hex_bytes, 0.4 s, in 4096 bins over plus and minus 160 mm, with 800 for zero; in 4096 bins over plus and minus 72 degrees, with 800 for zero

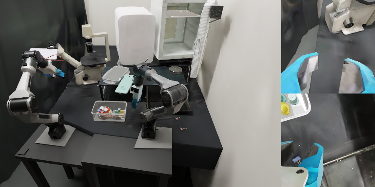R -19 702 865, -11 94 31, 31 -26 91, 37. L -531 583 1002, 0 69 72, 100 -3 3, 40. Camera 786, 1 58 81, 100 -1 0

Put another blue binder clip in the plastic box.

6076A395E8E278A5A6B75800800800800800800B24
